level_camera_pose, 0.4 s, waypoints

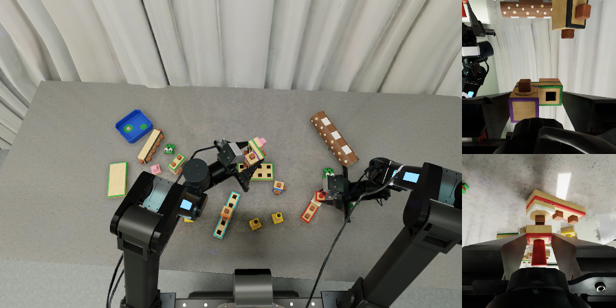R 275 871 263, -69 72 9, -14 -1 -99, 31. L 49 706 342, 86 1 51, -51 -1 86, 63. Camera 936, -2 90 43, 100 2 0
R569718316431572509486499401031 L512677336586501551449499586063

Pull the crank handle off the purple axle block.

R568718315431572509486499401000 L512676336586501551449499586023
